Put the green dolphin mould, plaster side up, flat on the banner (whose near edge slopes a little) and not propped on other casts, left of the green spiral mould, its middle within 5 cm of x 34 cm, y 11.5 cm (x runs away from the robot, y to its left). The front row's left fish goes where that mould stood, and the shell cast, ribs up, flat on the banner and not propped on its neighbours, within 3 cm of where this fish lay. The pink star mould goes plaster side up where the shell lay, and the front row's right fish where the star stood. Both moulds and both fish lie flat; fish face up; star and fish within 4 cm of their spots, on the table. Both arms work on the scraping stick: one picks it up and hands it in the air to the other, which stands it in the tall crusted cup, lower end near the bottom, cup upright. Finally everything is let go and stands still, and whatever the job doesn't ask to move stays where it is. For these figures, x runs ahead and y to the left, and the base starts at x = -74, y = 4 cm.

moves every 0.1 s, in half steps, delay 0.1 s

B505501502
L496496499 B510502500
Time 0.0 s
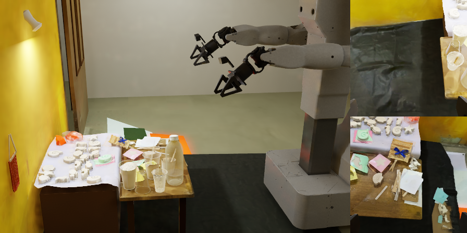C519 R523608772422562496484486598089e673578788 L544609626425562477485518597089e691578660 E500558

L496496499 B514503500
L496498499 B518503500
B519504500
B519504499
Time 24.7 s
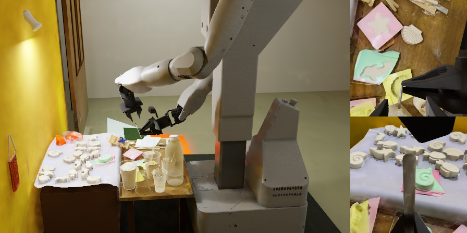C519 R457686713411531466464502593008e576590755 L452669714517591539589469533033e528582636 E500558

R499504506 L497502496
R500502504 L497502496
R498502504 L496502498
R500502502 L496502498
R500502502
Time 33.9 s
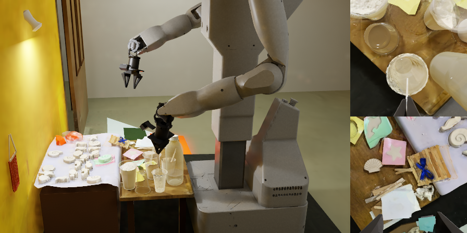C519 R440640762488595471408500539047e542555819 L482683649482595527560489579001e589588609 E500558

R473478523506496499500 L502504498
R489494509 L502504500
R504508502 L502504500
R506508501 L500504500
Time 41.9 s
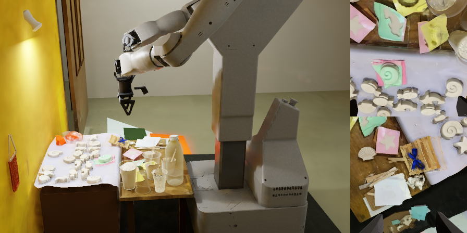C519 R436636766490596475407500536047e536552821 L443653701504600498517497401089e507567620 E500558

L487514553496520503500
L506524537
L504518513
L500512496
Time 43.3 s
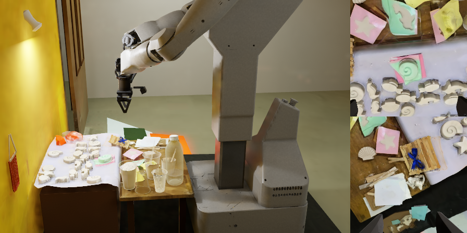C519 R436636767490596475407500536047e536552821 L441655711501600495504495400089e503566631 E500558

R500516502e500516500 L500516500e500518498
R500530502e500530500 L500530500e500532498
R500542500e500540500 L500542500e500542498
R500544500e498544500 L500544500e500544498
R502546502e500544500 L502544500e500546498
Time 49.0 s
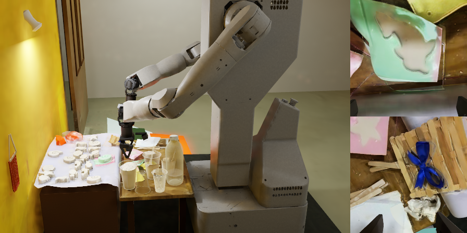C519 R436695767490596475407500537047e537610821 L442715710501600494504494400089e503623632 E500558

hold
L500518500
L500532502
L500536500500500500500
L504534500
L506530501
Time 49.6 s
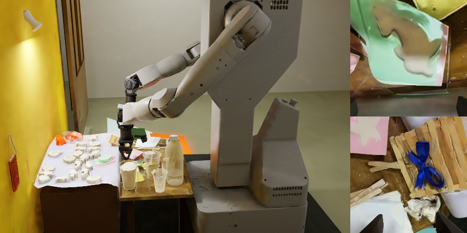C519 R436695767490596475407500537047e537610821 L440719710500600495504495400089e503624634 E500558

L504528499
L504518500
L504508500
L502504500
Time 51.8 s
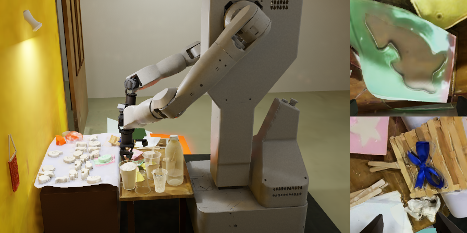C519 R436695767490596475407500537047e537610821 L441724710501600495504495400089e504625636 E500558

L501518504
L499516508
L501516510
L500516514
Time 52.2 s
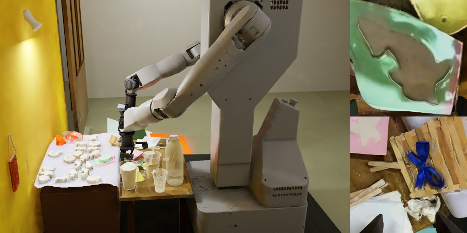C519 R436695767490596475407500537047e537610821 L441727710501600495505495400089e505625639 E500558

L501514512
L501512508
L501510504
L502510502
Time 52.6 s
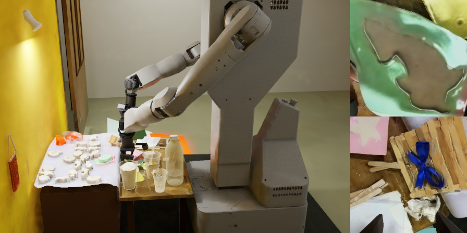C519 R436695767490596475407500537047e537610821 L441729711501600495504495400089e505625642 E500558

L500506496502500500484
L501504494502500500484
L501504494500500500491
L501504494500500500493
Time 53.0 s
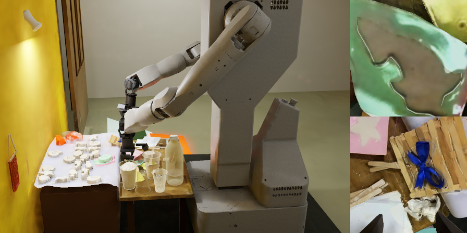C519 R436695767490596475407500537047e537610821 L442730711500600496504496400081e505625642 E500558

L500504496500500500493
L500504496500500500493
L499504496
L499504496
L500504496
L500504496
L500504498
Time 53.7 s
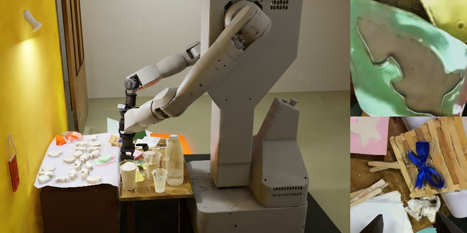C519 R436695767490596475407500537047e537610821 L442730711500600496504496400081e505625641 E500558

hold
hold
L500472500500500500464
L500442500
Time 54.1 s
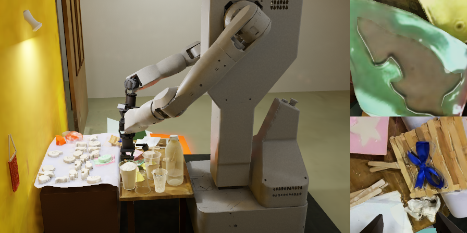C519 R436695767490596475407500537047e537610821 L442730710500600495504495400081e505625640 E500558

L496412501
L490394499
L471410474502480500490
L458438450500460498490
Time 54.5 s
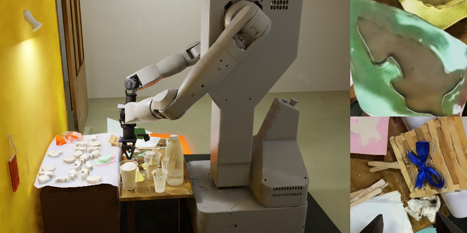C519 R436695767490596475407500537047e537610821 L443714710502600495505495400081e504624631 E500558

L447476419497444496490
L446496401495436493490
L442502398497432494490
L446506401497430492490
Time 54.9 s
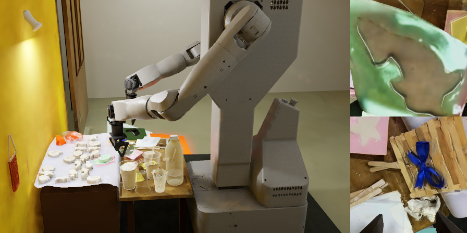C519 R436695767490596475407500537047e537610821 L432707695506600494543492410081e503623625 E500558

L449506403497432492490
L447504405497432492490
L448506411497434494490
L452508417497436494490
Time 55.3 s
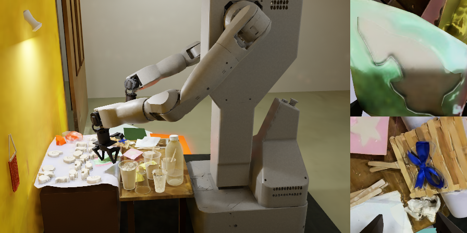C519 R436695767490596475407500537047e537610821 L422709675514599497580487441081e502622622 E500558

L470530450499462496490
L480548479500488500490
L493546511
L499534524
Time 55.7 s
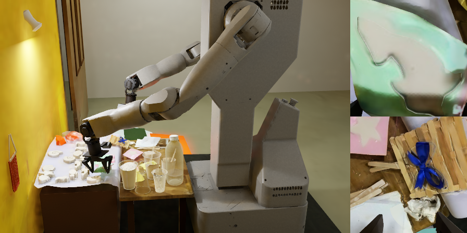C519 R436695766490596475407500536047e536610821 L417716662517599498591484462081e500620625 E500558

L498522520
L497518512
L497510508
L496506503
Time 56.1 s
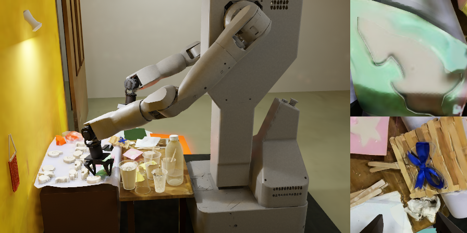C519 R436695766490596475407500536047e536610821 L417720665518598499590483460081e500620630 E500558

L493502505
L494502503
L494502503
L494502503
L494502503
L494502501
L496504501502500502514
L496504501502498502510
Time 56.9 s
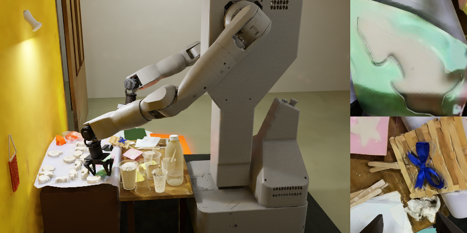C519 R436695766490596475407500536047e536610821 L417720665518598499590483460081e499620631 E500558

L494502501502498502509
L491504505502500502505
L491504505
L492504503
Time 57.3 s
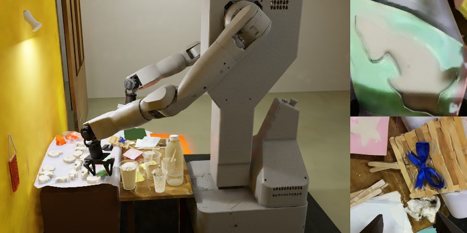C519 R436695766490596475407500536047e536610821 L418719665519598499590482460087e499620631 E500558

L491504505
L491476505
L491446505
R487504474500494500505 L499416492502498502500
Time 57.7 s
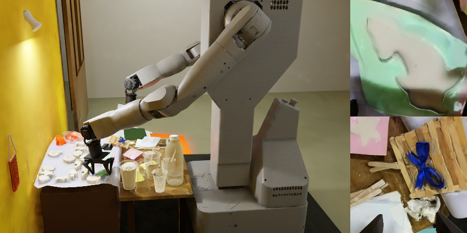C519 R436695766490596475407500536047e536610820 L417717666517598499590484460089e499620629 E500558

R474506448502488498505 L501408476502492502500
R451504407502480500500 L507404442505482505500
R432498381500478502500 L512404419509472507500
R423496368498476504500 L522422382509466507500e560504354
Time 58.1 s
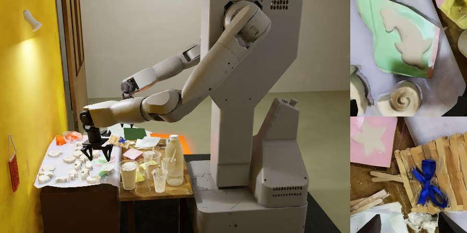C519 R433698757495597477404502528051e530614815 L416698663513599503593488466089e503620613 E500558

R421498366500474504500 L533436361509462507500e572500350
R424500364500472504500 L539452346511460509500e584498353
R424498364500472502500e406526396 L542460338511460509500e594496358
R424496364500474502500 L541466342511462509500e594492372
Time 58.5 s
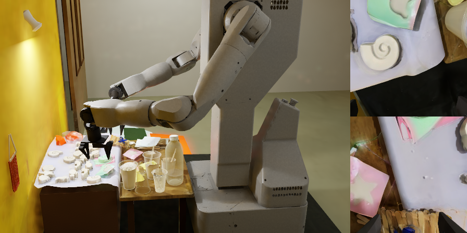C519 R422699734499597477401501511051e514619799 L419688644507599511599495485089e513620592 E500558

R425496366500474502500 L541472346509464507500e592490386
R429498369500474502500 L534482381505472505500e573492416
R432500375500476502500 L528492419504482502500e549494445
R456496416500486502500 L516498470
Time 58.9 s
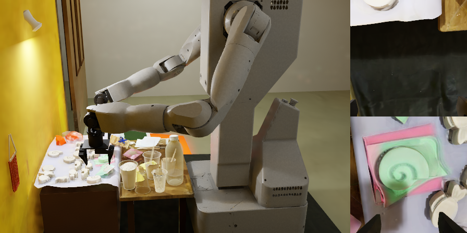C519 R409700711503598478400501492051e498621779 L424683619499599516600501506089e525618575 E500558

R460496418500486500500 L509500505
R474500450500490500500 L502498512
R467510441504488500500 L501498510
R475500442500488500500 L499500506
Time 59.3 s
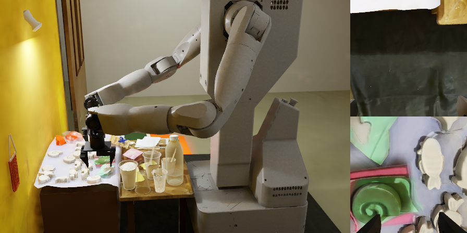C519 R402700698504598479401501483051e489619763 L425683617498599517600501508089e529618572 E500558

R475516438500488500500
R473526438498488500500
R483536462
R495534475
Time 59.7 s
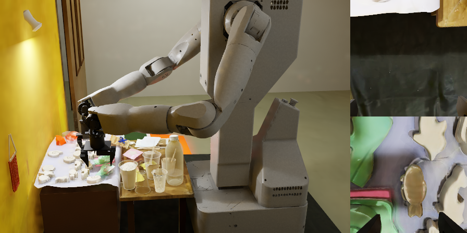C519 R397704688506598479403501476051e484618751 L425683618498598517600500507089e528618573 E500558

R502518486
R501512504
R500504504
R498504504
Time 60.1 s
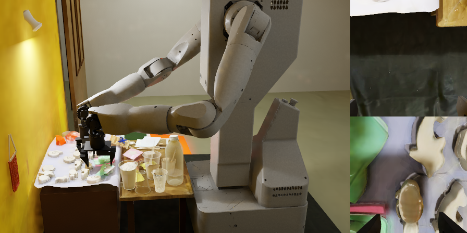C519 R397707685507598479403501475051e484617745 L426683618498598517600500507089e528618573 E500558

R498502504
hold
hold
R498504502
hold
hold
hold
R502504498
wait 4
R500512500
R500522502500502502500
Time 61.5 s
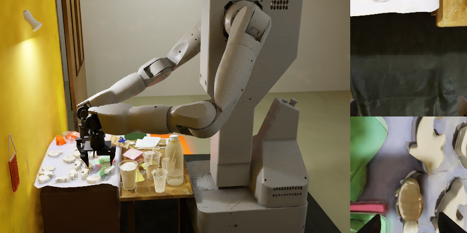C519 R397707685506598479403501475051e484617745 L426683618498598517600500507089e528618573 E500558

R501530504
R504532499
R507532495
R505528493
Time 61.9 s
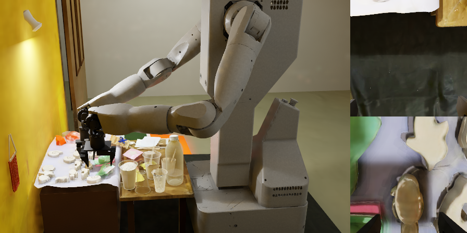C519 R396712687505598479403500476051e484618743 L426683618498598517600500507089e528618573 E500558

R503526490
R503528492
R503526492
R501520492
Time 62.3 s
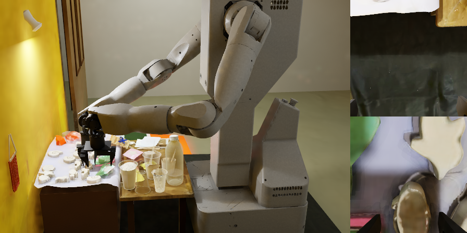C519 R398718687505598479403500476051e484618738 L426683618498598517600500507089e528618573 E500558

R499510494500498500471
R499504494500498500471
R499500496500500500483
R500500498500500500491
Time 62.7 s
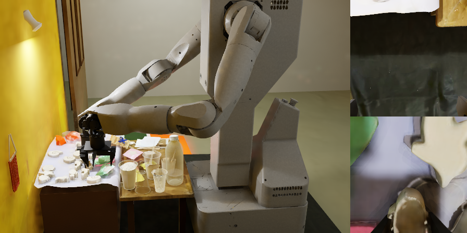C519 R398720686506598479403501476033e484618735 L426683618498598517600500507089e528618573 E500558

R500502498500500500491
R500502498500500500491
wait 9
R500476500
R500448500
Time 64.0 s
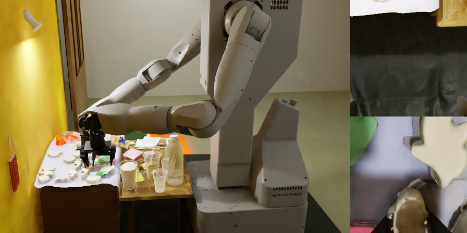C519 R398719685506598480403501476033e484618737 L426683618498598517600500507089e528618573 E500558

R519442510500502500490
R519466527500506502490
R540472535500510500490
R579492544502516498490
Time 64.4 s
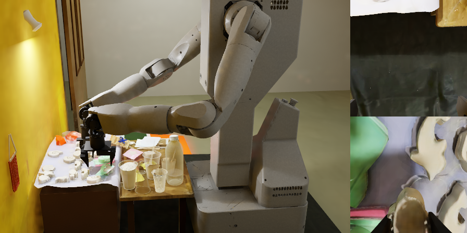C519 R399707685503598479402499478033e486620749 L426683618498598517600500507089e528618573 E500558

R570500533500510498490
R583512545500514498490
R598512552500520498490
R573500529498512500490
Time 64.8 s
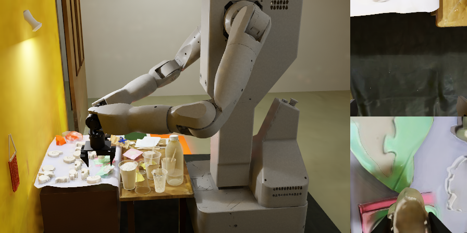C519 R414706691502598480401500488033e496625765 L426683618498598517600500507089e528618573 E500558

R585516543500514498490
R598526552502524500490
R617524547498528500490
R620554553500530496490e616536557
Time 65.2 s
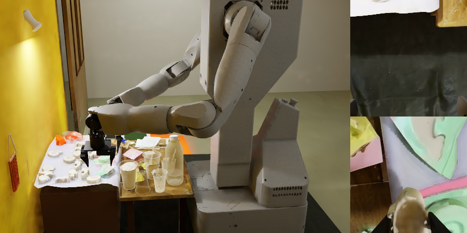C519 R428706698498598478400498501033e510629778 L426683618498598517600500507089e528618573 E500558

R614570552500530496490e618538537
R581578532500520498490e588536509
R553582515498510498490e558530487
R528572501
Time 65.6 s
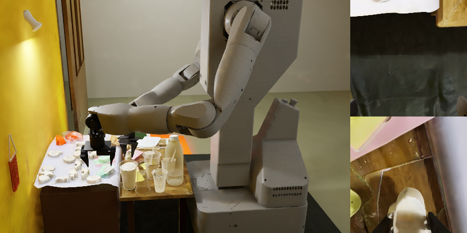C519 R445718707496598480401500516033e526634784 L426683618498598517600500507089e528618573 E500558

R505550493
R493526493
R493520495
R495512495
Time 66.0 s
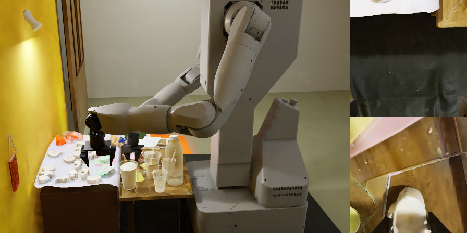C519 R447728707497598480401501517033e529637781 L425683618498598517600500507089e528618573 E500558

R497504496
R496500498
R496500498
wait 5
R498502498500500500515
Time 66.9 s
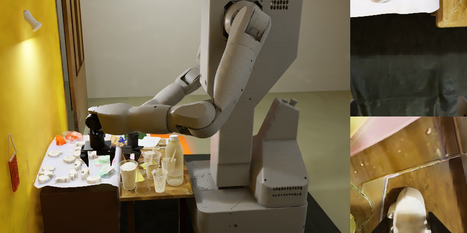C519 R447729707497598480401501517033e529637780 L425683618498598517600500507089e528618573 E500558

R500502500500500500515
R500502500500500500511
hold
R502504502
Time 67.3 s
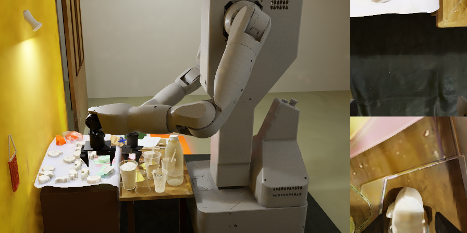C519 R446728707497598479401501517045e529637780 L425683618498598517600500507089e528618573 E500558

R502504502
hold
R500476502
R500450500
R505436513500488500523
R504438533502478500523
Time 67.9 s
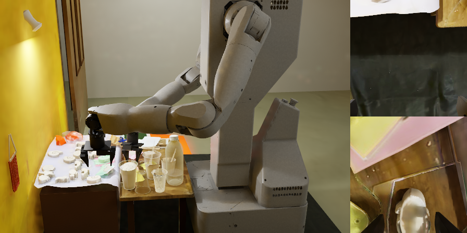C519 R447722705498598478401501515050e528636783 L425683618498598517600500507089e528618573 E500558

R513458562502460502514
R518476581502444502500
R526488588504440500500
R522488585506444503500
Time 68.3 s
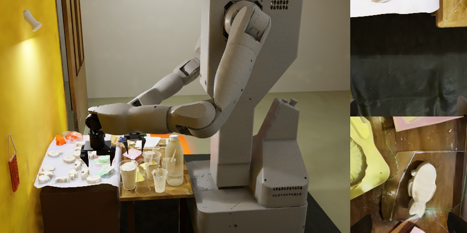C519 R451714714504597477401500484067e525628795 L425683618498598517600500507089e528618573 E500558

R520488565507444507500
R522488551509440509500
R521488545511438509500
R521488541509438509500
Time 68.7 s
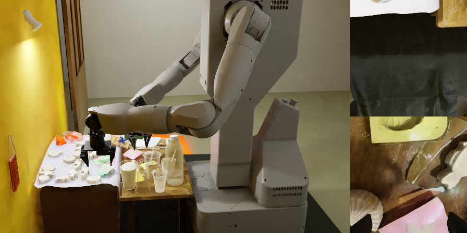C519 R457713726508599485417498445067e524619806 L425683618498598517600500507089e528618573 E500558

R523488541509440511500e502470534
R522488547511440511500e508470537
R527492546511440509500
R533496542511440509500
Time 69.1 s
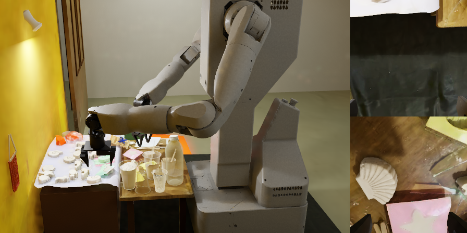C519 R461710733504600494449497414067e523613812 L425683618498598517600500507089e528618573 E500558

R524508533507452509500
R515518528505464507500
R504526519504482502500
R499530508
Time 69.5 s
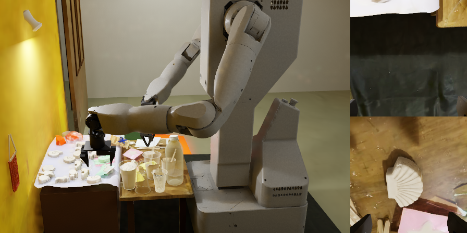C519 R467712739500600499478500402067e524609817 L425683618498598517600500507089e528618573 E500558

R498522504
R500510496
R502504496
R502504496
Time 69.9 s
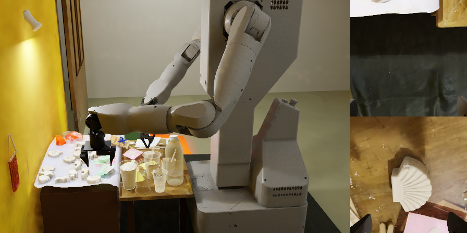C519 R466715740500600500478501402067e524610816 L425683618498598517600500507089e528618573 E500558

R500502498
R500502498
R502504498
R502504498
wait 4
R502518498500500502508
R504534497500500502508
R506542497500500500505
R506544499
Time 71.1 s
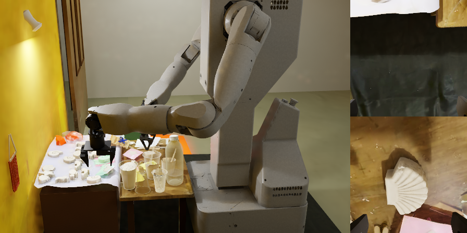C519 R466718739499600500479499402074e524611815 L425683618498598517600500507089e528618573 E500558

R504540500
R500536500
R502530500
R502526500
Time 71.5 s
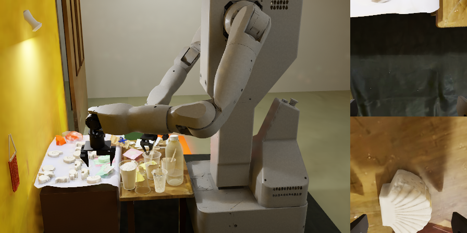C519 R466725739499600500479500402074e524614812 L425683618498598517600500507089e528618573 E500558

R502516502500500498463
R500508502500500500463
R500504502500500500475
R502504502500500500491
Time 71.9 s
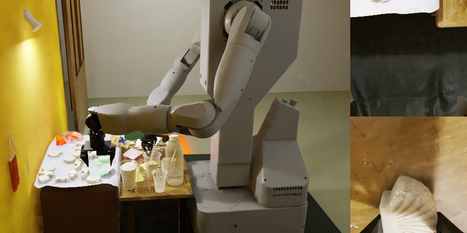C519 R466727739499600500479500402047e524615811 L425683618498598517600500507089e528618573 E500558

R502504504500500500491
R500504502500500500491
R502504502
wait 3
R504496498
R508488497
R508472497
R502460504
